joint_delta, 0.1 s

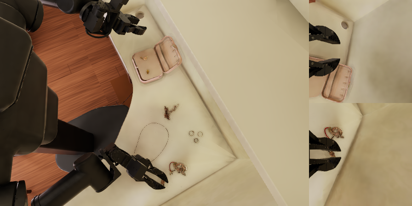R joints 23 -19 26 -122 -31 8 -72, 348 -263 48, 67 -54 -50, -63 -78 0, 17. L joints 44 46 25 -149 92 27 73, 322 393 164, 60 37 -70, 53 -85 0, 44. Camera 323 -175 876, 3 28 -96, 99 -11 0

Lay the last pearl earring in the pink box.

R496480568481527531538483 L500500500500500500500499
